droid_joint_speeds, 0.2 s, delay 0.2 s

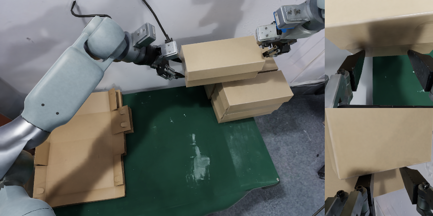R joints -86 -61 39 97 63 -9 -42, 551 -302 294, 37 3 -93, 93 -1 37, 36. L joints -11 -54 35 -83 -30 31 61, 560 -50 238, 11 -73 -68, -99 1 -17, 56. Camera 137 94 809, 44 -9 -89, -16 -99 1

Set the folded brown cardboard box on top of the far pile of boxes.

[-0.13, 0.20, -0.05, -0.34, -0.22, 0.27, -0.18, 0.65, -0.02, -0.34, 0.02, 0.25, 0.00, 0.05, -0.12, 0.46]
